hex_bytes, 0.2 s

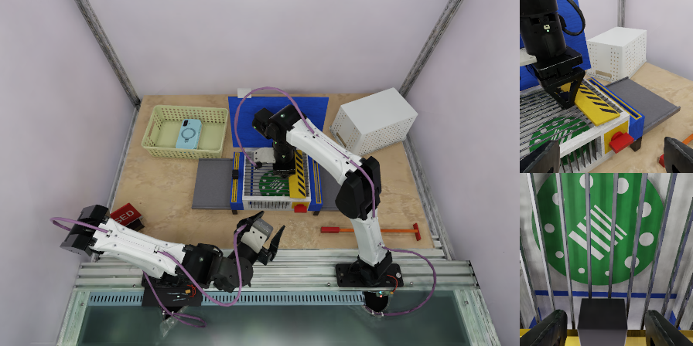R 67 797 467, 6 100 2, -2 -2 100, 45. L 20 698 252, 59 14 80, 81 1 -59, 60. Camera 949, -1 87 50, 100 1 0

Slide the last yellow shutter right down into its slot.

8047F77FD80280180B7C3800800800800800800527
